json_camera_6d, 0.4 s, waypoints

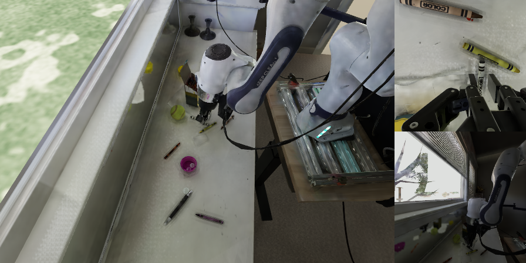R 28 -50 849, -9 48 87, -48 75 -46, 22. Camera 721, 0 -52 -85
{"arm": {"position": [0.028, -0.050, 0.849], "rotation": [0.875, 0.456, -0.162, -0.476, 0.747, -0.464], "gripper": 0.022}}

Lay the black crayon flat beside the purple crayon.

{"arm": {"position": [0.022, -0.047, 0.856], "rotation": [0.875, 0.458, -0.158, -0.476, 0.750, -0.459], "gripper": 0.016}}
